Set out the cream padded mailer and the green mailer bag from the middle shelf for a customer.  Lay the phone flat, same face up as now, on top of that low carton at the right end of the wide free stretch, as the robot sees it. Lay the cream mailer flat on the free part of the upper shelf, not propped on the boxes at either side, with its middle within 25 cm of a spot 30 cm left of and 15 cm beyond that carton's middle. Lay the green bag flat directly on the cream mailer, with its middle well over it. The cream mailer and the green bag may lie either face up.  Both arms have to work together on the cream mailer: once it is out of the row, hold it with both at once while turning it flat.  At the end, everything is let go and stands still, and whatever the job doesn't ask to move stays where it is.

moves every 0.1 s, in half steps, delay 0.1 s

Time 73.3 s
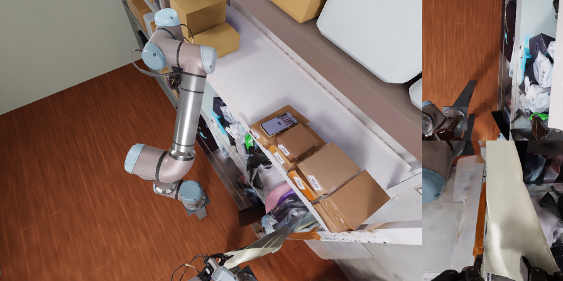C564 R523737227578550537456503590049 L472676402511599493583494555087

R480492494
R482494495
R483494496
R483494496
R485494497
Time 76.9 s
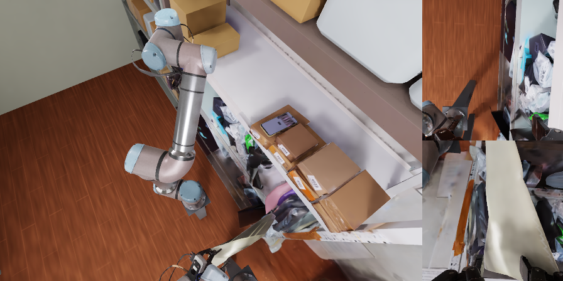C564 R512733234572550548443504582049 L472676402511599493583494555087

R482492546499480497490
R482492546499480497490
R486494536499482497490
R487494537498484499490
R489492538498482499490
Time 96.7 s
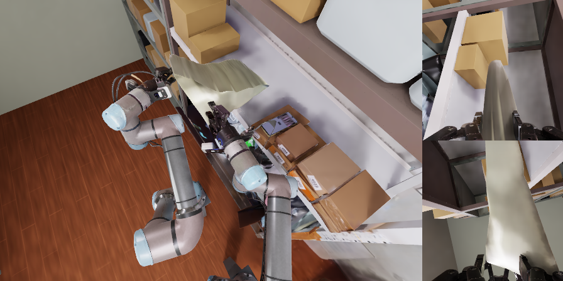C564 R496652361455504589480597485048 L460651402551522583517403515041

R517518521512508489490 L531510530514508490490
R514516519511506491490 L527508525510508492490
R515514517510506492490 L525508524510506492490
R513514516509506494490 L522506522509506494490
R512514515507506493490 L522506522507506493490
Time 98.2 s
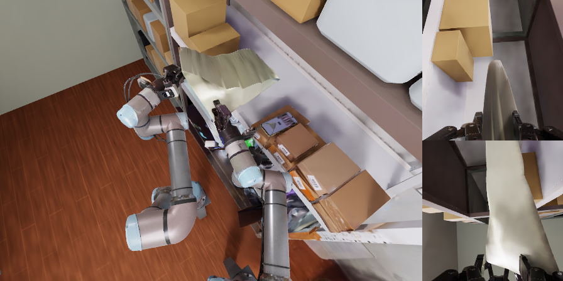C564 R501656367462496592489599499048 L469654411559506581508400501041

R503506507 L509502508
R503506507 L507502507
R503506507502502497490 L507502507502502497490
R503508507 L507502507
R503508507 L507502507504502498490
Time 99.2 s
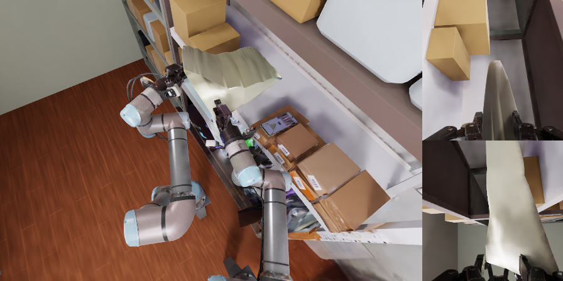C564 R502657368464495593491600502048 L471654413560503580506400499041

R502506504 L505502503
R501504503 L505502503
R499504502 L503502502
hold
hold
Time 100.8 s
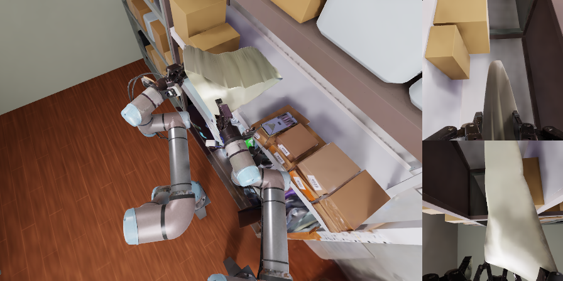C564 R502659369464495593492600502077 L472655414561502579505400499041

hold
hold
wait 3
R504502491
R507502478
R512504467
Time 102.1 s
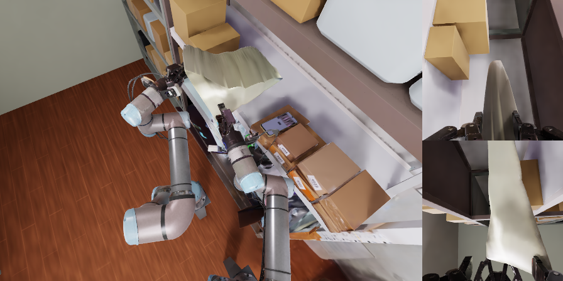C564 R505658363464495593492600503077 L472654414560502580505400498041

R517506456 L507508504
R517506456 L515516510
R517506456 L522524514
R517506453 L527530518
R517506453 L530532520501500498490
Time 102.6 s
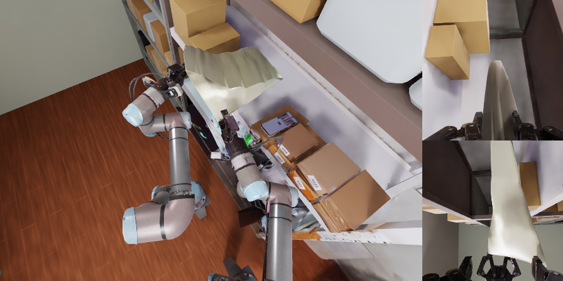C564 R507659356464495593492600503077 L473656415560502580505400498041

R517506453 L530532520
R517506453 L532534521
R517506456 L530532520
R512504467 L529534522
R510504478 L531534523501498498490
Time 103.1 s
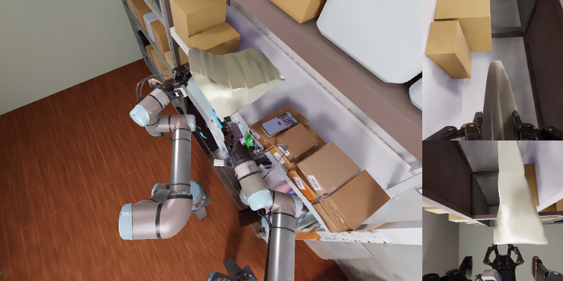C564 R510659349464495593492600503077 L477660417560501580505400498041

R506504487 L531536523
R503504495 L531536523
R501504498 L531536523
L531536523
L532536524
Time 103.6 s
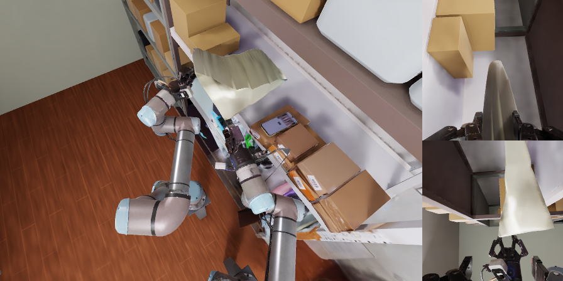C564 R511659347464495593492600503077 L482665421560500580504400497041

L529534522
L529534522
L529534522
L532534521500498500490
L532534521
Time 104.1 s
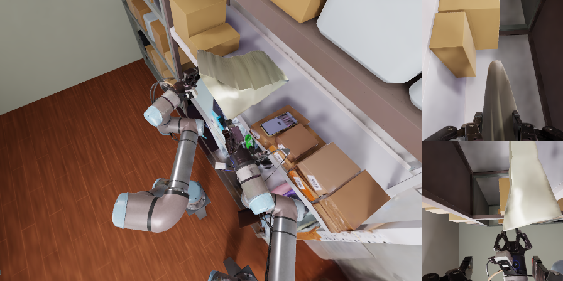C564 R511660347464495593492600503077 L486670424560500580504400497041

L532536521
L531536523
L532536524
L529534522501500498490
L529534522
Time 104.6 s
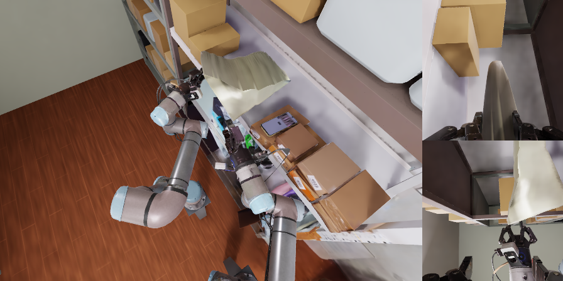C564 R511660347464495593492600503077 L490674427559500581504400497041

L530534520
L530536520
L530536520
L530538520500498500490
L530538520
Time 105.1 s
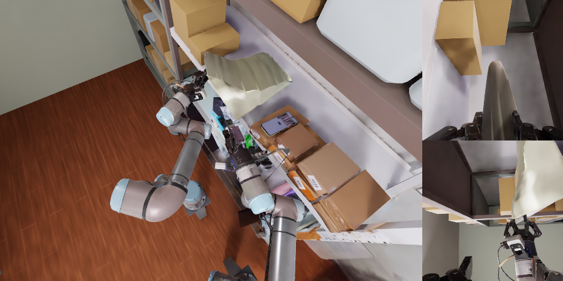C564 R511660347464495593492600503077 L495679430559499581503400496041

L529538522
L527534520
L525536517
L522538514
L520542513
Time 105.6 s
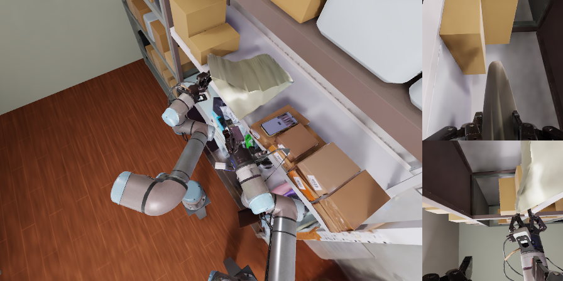C564 R511660347464495593492600503077 L499684433558499581503400496041

L518546512
L518548512501500498490
L518548512
L518548512
L515540510
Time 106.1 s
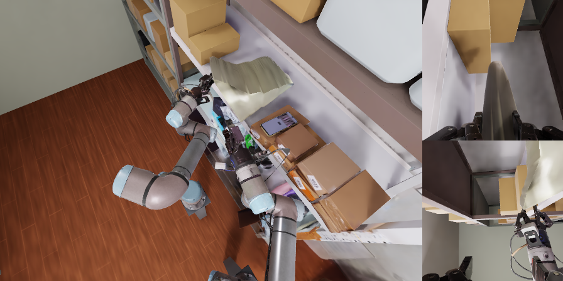C564 R511660347464495593492600503077 L501690435558498581503400496041

L513538509
L510536507
L509536504
L508534503
L506532502
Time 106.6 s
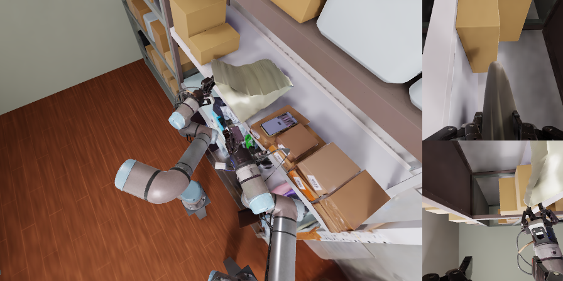C564 R511660347464495593492600503077 L503696436558498581502400496041

L505530503
L505528503
L505526503
L503524502
L504522501
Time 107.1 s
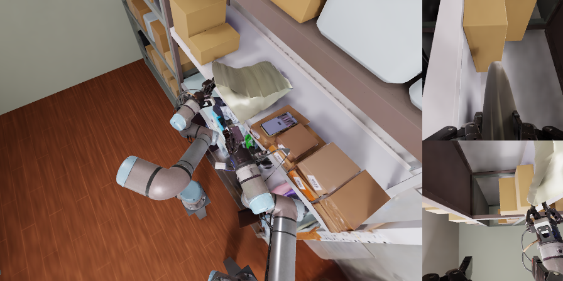C564 R511660347464495593492600503077 L504700436558498581502400496041

L504520501
L504518501
L503516502
L503514502
L502512501
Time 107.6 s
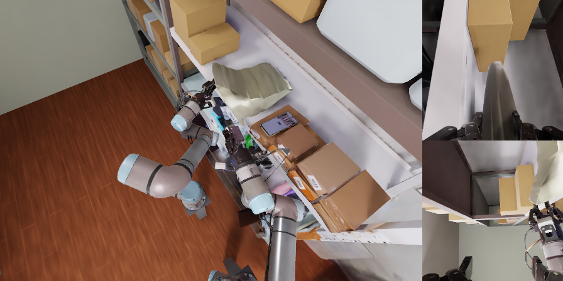C564 R511660347464495593492600503077 L504702437558498581502400496041

L502512501
L502512501
L503512499
L503512499
L503512499
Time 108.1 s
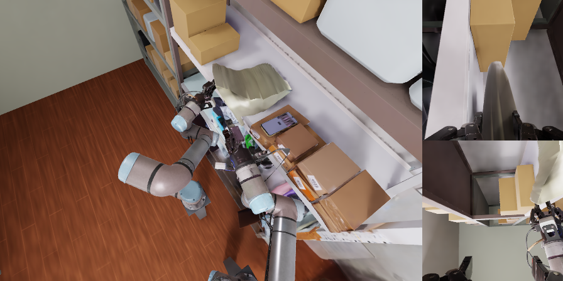C564 R511660347464495593492600503077 L504704437558498581502400496041

L504512501
L503512502
L503512502
L502512501
L502512501
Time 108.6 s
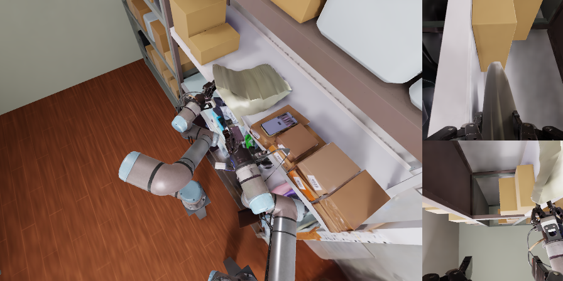C564 R511660347464495593492600503077 L505705437558498581502400495041

L503510499
L503508499
L503506499
L503506499
L502506501
L500506500
L500504500
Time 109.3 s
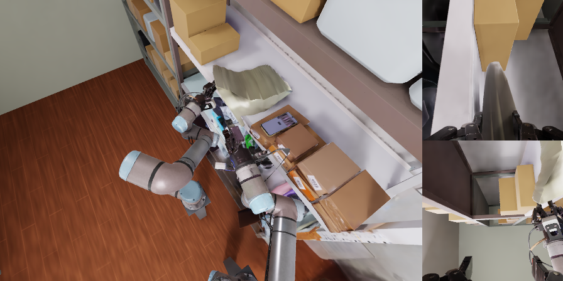C564 R511660347464495593492600503077 L505706437558498581502400496041

L500506500500500500537
L500508500500500500537
L492508490500500500538
L486506481500500500537
L478504471500498500534
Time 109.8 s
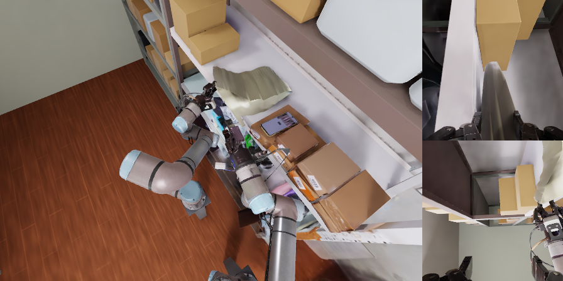C564 R511660347464495593492600503077 L505707437558498581502400496051

L473498465500498500520
L472498462500498500506
L474498463
L474498466
L475498469
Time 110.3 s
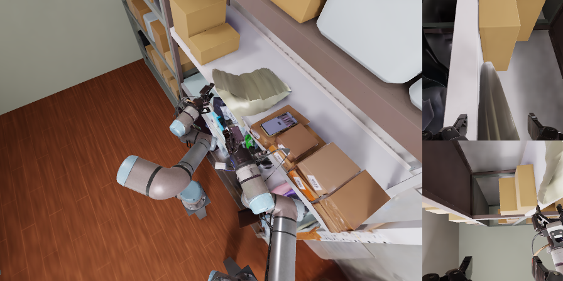C564 R511660347464495593492600503077 L502708432558498582503400496078

L478498471
L479498474
L482496476
L483496479
L484496480
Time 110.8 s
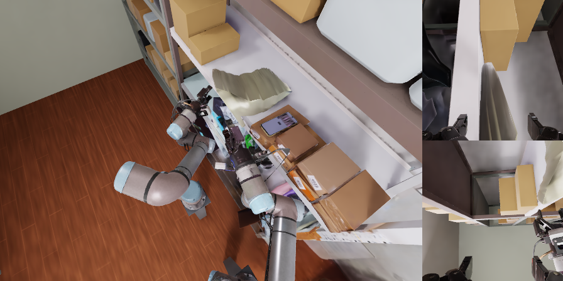C564 R511660347464495593492600503077 L499708428558499582503400496078

L485496483
L487498484
L487498487
L489498488
L491496489
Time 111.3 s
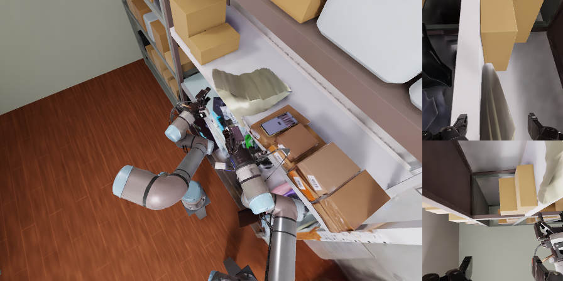C564 R511660347464495593492600503077 L497708425558499582503400496078

L491496489
L492496490
L491496492
L493498493
L493498493
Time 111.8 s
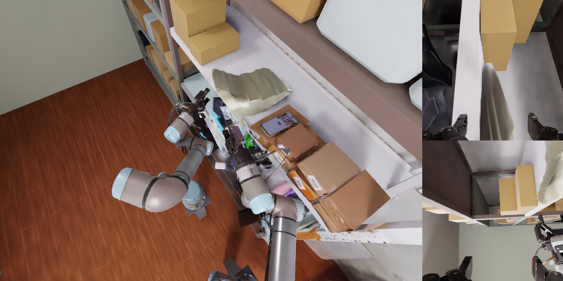C564 R511660347464495593492600503077 L496708424558498582503400496078

L493498493
L493496493
L493496493
L493496493
L493496493
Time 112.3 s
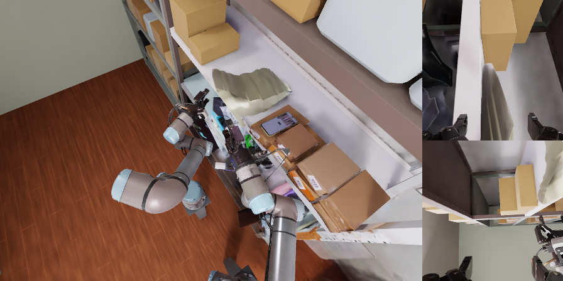C564 R511660347464495593492600503077 L495708423558498582503400496078

L493496493
L493498493
L494498494
L495498497
L497496498
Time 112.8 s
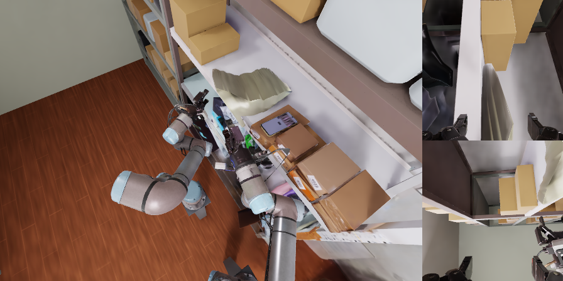C564 R511660347464495593492600503077 L494708422558499582503400496078

L497496498
L498496499
L498496499
hold
L493498510
L479496539499494502500
L456494581496486502500
L423496634493476503500
L379502686491466503500
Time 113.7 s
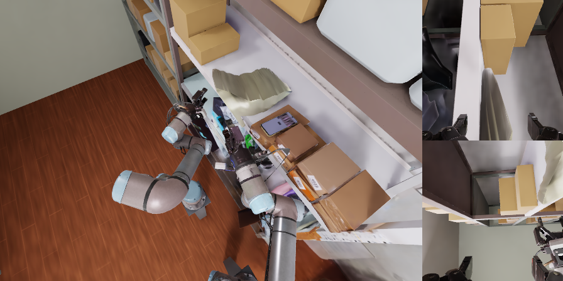C564 R511660347464495593492600503077 L492707426556499583503400497078

L326514733488458504500
L351516692491466503500
L302534712488460504500
L347532655491472503500
L285552679489464502500
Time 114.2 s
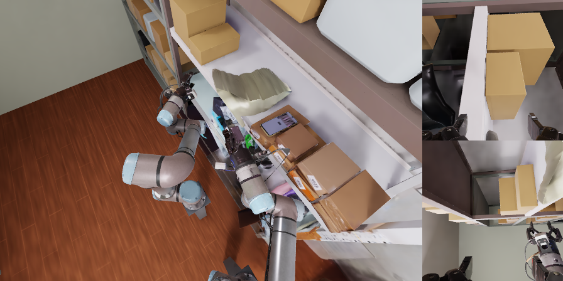C564 R511660347464495593492600503077 L470709455539504592505400503078

L329544634492472502500
L256572657487464501500
L306560619490472501500
L228590634487462501500
L285574600490470501500
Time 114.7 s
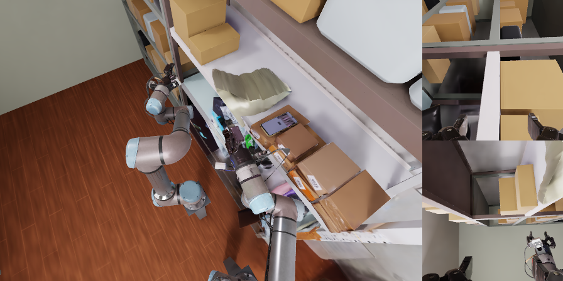C564 R511660347464495593492600503077 L440716477523510597504401509078

L208608604488462499500
L271588574491472499500
L201620568489464498500
L268596545491474499500
L207628533489466498500
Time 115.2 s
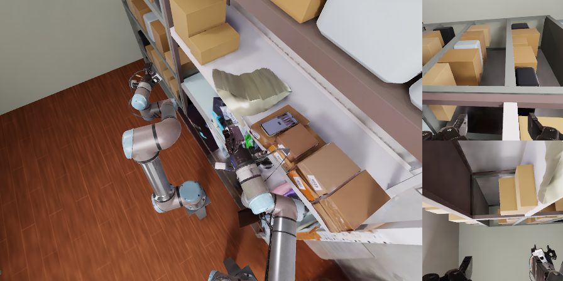C564 R511660347464495593492600503077 L402729491506515599502401515078

L276602519492474497500
L227628503491470496500
L293600497492478497500
L259620479491474496500
L320592482494480498500
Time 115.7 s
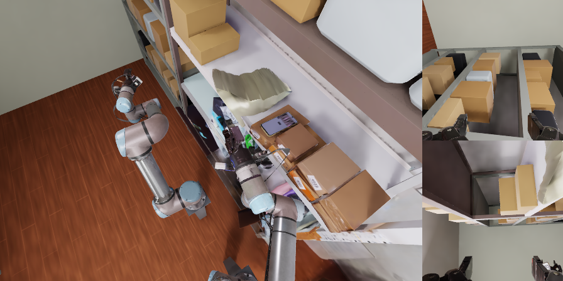C564 R511660347464495593492600503077 L364746494492520598498402519078

L303606468492478497500
L312604462495478497500
L340592463495482497500
L385568471497488498500
L428544481498492499500
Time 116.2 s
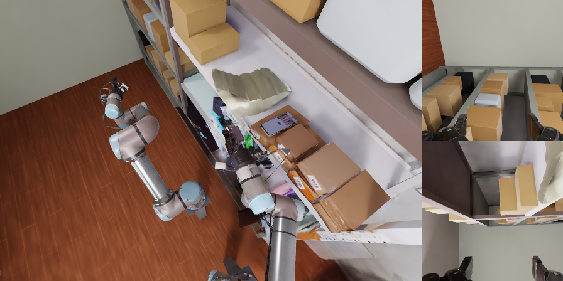C564 R511660347464495593492600503077 L336760490481523595494403522078

L463526490
L483516496
L493510500
L497506501
L497506501
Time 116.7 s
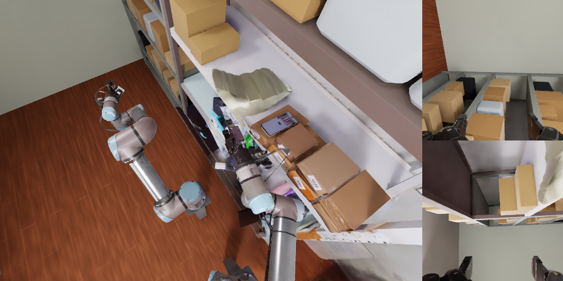C564 R511660347464495593492600503077 L329764488479523595493403522078

hold
hold
hold
hold
hold
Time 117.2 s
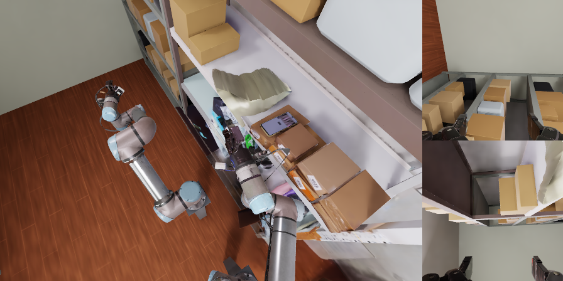C564 R511660347464495593492600503077 L329765488479523595493403522078

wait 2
R502504504497500505500
R504510512492502512500
R507518522487506520500
R512526532481510528500
R514536540476514537500
R517544547470516542500
R518556553464520551500
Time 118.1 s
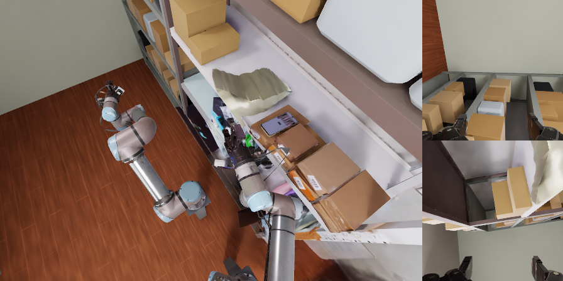C564 R512662350468498595481598496077 L329765488479524595493403523078

R520566557460524557500
R521576559456528562500
R522586560456532567500
R522598560454538570500
R522606558452542572500
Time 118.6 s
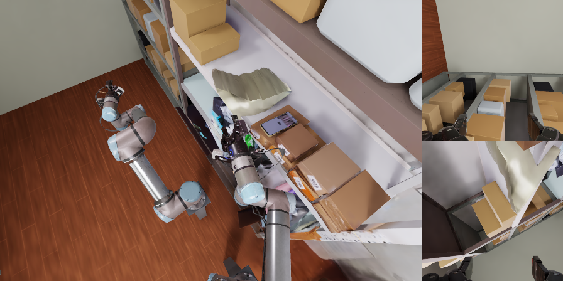C564 R515673359479510597451585481077 L329764488479524595493403523078

R520616554452548572500
R518622548452552572500
R517628540454556573500
R515630532456562569500
R513632523459566566500
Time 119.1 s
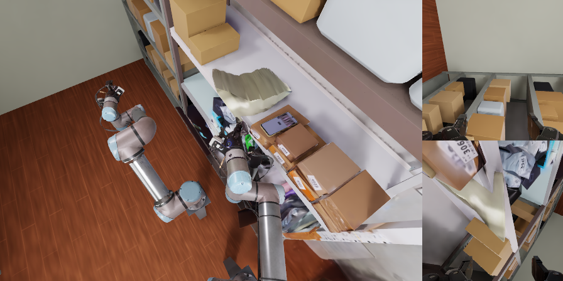C564 R518690367496530595419555479077 L329764488479523595493403523078

R513632513461570563500
R511628505465572556500
R509624497470574552500
R509616489475576546500
R508608481479576539500
